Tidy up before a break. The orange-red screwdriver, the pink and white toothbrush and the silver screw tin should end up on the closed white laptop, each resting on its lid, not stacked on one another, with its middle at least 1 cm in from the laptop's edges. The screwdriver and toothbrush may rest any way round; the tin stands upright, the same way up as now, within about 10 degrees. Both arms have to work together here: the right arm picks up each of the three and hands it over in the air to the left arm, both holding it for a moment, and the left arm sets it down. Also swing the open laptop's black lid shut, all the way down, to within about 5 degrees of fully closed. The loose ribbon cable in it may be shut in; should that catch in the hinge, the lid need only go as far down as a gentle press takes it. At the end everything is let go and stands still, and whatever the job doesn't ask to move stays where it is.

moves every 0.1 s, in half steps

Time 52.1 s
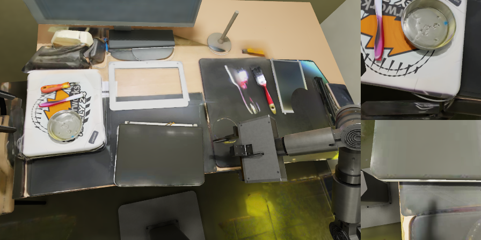C569 R551637270438579499499501600079e632627219 L425627290557582507527489404080e377588209

R559478523
R526490511
R507496505
hold
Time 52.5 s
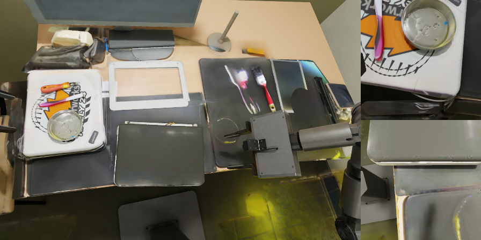C569 R557635272438579499500500600079e636626221 L425627290557582507527489404080e377588209

hold
hold
hold
hold
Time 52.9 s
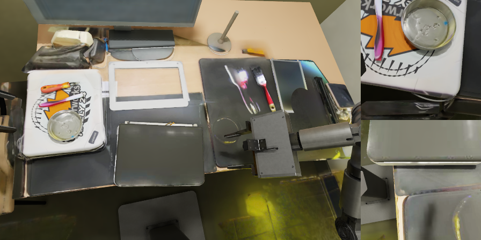C569 R557635272438579499500500600079e636626221 L425627290557582507527489404080e377588209

hold
hold
hold
hold
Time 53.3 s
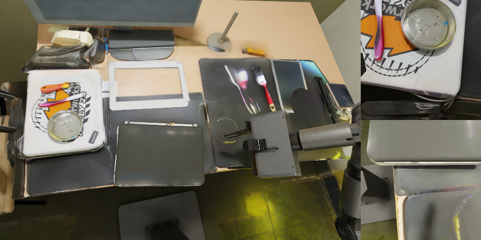C569 R557635272438579499500500600079e636626221 L425627290557582507527489404080e377588209

hold
hold
hold
hold
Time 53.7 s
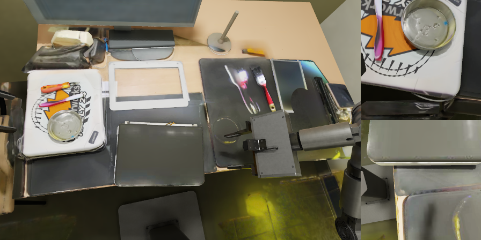C569 R557635272438579499500500600079e636626221 L425627290557582507527489404080e377588209

hold
hold
hold
hold
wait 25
done
